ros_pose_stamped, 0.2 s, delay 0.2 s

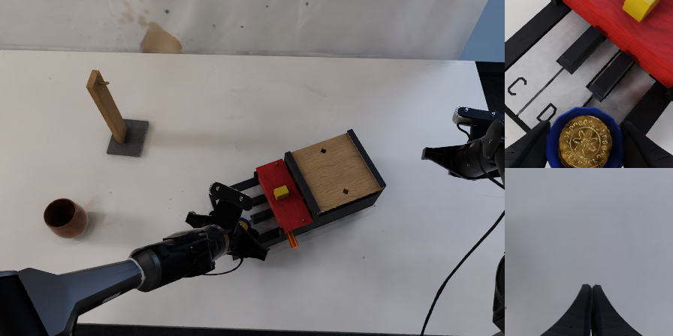R 388 -388 132, 28 -8 -96, -23 -97 2, 0. L 262 42 92, 45 -27 -85, -44 -90 5, 50. Camera -7 6 875, 46 2 -89, 3 -100 0
right_pose: {position: {x: 0.3878, y: -0.3880, z: 0.1319}, orientation: {x: 0.982, y: -0.111, z: 0.147, w: 0.025}}
right_gripper: {position: 0.0000}
left_pose: {position: {x: 0.2623, y: 0.0421, z: 0.0917}, orientation: {x: 0.938, y: -0.210, z: 0.261, w: 0.084}}
left_gripper: {position: 0.0498}

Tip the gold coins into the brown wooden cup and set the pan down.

right_pose: {position: {x: 0.3878, y: -0.3881, z: 0.1319}, orientation: {x: 0.983, y: -0.111, z: 0.147, w: 0.025}}
left_pose: {position: {x: 0.2723, y: 0.0812, z: 0.1257}, orientation: {x: 0.952, y: -0.131, z: 0.259, w: 0.098}}
left_gripper: {position: 0.0447}
